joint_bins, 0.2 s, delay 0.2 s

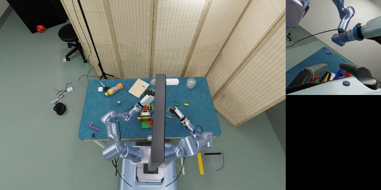R joints 19 -100 26 -47 50 -89 258, 326 -148 236, -20 98 -1, 82 17 55, 23, tips -6 73 133, -4 120 140, -12 86 85, -30 86 81, -49 91 78. L joints -71 -95 -4 -70 85 95 79, 480 -10 374, 99 -16 -5, -9 -75 65, 13, tips -8 76 132, -6 115 139, 5 86 85, 23 87 81, 41 93 78. Camera -154 43 1403, 49 1 -87, -1 -100 -1

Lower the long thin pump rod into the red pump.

128 128 128 128 128 128 128 74 128 128 128 128 128 128 128 128 128 128 128 128 128 128 128 120 133 137 134 140 124 124 0 128 128 128 128 128 128 128 128 128 128 128 128 128 128 128
